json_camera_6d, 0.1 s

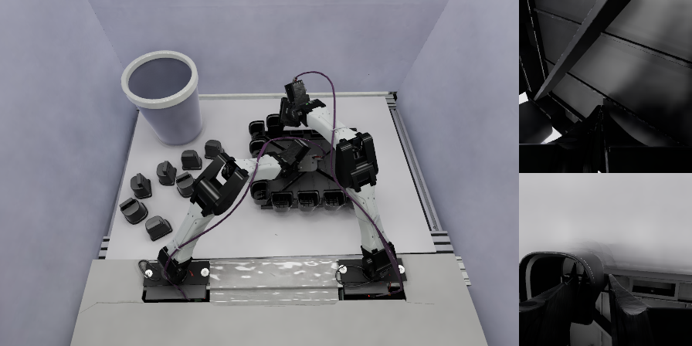R 94 -204 1130, -23 -18 96, 96 10 25, 30. L 80 -49 1109, 17 -19 97, 12 98 17, 0. Camera 960, -1 -49 -87
{"right": {"position": [0.094, -0.204, 1.130], "rotation": [0.142, -0.978, -0.151, 0.962, 0.101, 0.253], "gripper": 0.030}, "left": {"position": [0.080, -0.049, 1.109], "rotation": [0.977, -0.091, -0.192, 0.124, 0.978, 0.169], "gripper": 0.000}}

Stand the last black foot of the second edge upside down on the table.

{"right": {"position": [0.094, -0.204, 1.131], "rotation": [0.144, -0.978, -0.152, 0.962, 0.102, 0.252], "gripper": 0.029}, "left": {"position": [0.069, -0.023, 1.120], "rotation": [0.980, -0.089, -0.177, 0.115, 0.983, 0.141], "gripper": 0.000}}
